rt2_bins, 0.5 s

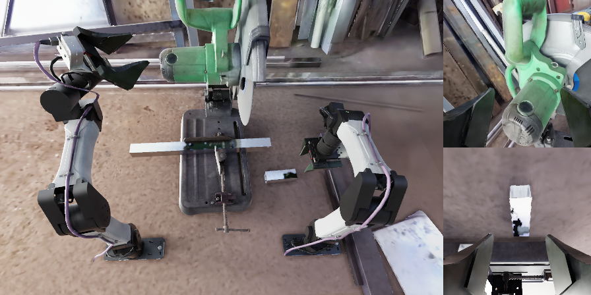R 266 -308 131, -2 0 -100, -100 -4 1, 66. L 378 216 527, 38 -81 44, -80 -53 -28, 81. Camera -121 23 910, 50 -2 -86, -3 -100 1

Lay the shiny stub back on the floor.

1 128 128 128 128 128 128 61 128 128 128 128 128 128 20
